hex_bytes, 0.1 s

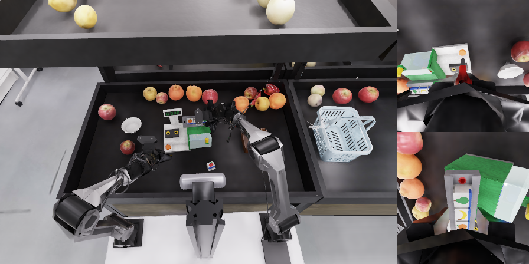R 14 907 660, -39 82 41, 9 48 -87, 43. L -198 879 458, 5 78 62, -100 2 7, 13. Camera 1084, -2 84 54, 100 2 0

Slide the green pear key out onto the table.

8167FD83E8008008007BB800800800800800800FFF
